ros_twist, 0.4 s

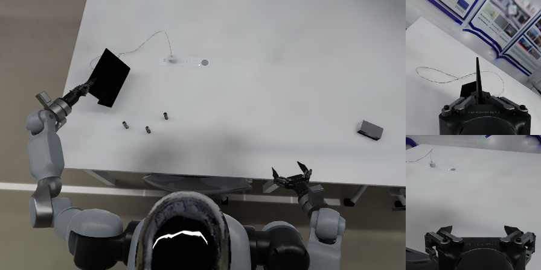R 304 -338 174, 79 23 -57, 28 -96 0, 102. L 653 476 168, 86 -42 -28, -17 -76 63, 7. Camera 15 -22 1240, 35 1 -94, 5 -100 1

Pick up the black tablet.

right_twist: {linear: {x: 0.000, y: 0.000, z: 0.000}, angular: {x: 0.00, y: 0.00, z: 0.00}}
right_gripper: {position: 0.102}
left_twist: {linear: {x: 0.057, y: -0.243, z: 0.096}, angular: {x: -0.01, y: -0.01, z: -0.05}}
left_gripper: {position: 0.000}
